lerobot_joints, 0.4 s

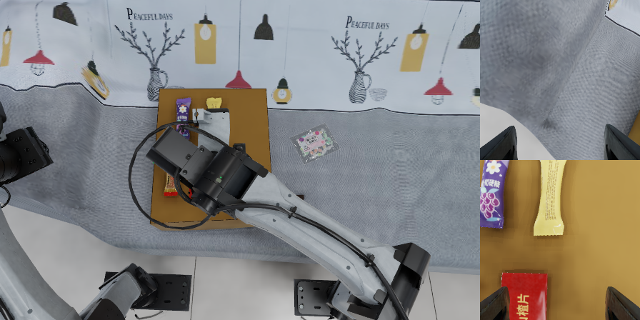R joints 58 99 97 -65 27 48, 272 64 221, 57 5 -82, 9 -100 0, 67. L joints 38 74 92 -78 4 6, 232 396 290, 43 26 -87, 51 -86 -1, 60. Camera 52 8 806, 34 1 -94, 4 -100 0
{"right_j1.pos": 58.4, "right_j2.pos": 98.7, "right_j3.pos": 96.8, "right_j4.pos": -65.4, "right_j5.pos": 27.4, "right_j6.pos": 47.6, "right_grip.pos": 68, "left_j1.pos": 37.9, "left_j2.pos": 74.3, "left_j3.pos": 92.1, "left_j4.pos": -77.8, "left_j5.pos": 3.6, "left_j6.pos": 6.5, "left_grip.pos": 61}

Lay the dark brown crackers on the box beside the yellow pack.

{"right_j1.pos": 58.1, "right_j2.pos": 82.8, "right_j3.pos": 78.5, "right_j4.pos": -62.6, "right_j5.pos": 25.4, "right_j6.pos": 48.0, "right_grip.pos": 68, "left_j1.pos": 37.9, "left_j2.pos": 74.3, "left_j3.pos": 92.1, "left_j4.pos": -77.8, "left_j5.pos": 3.6, "left_j6.pos": 6.5, "left_grip.pos": 61}
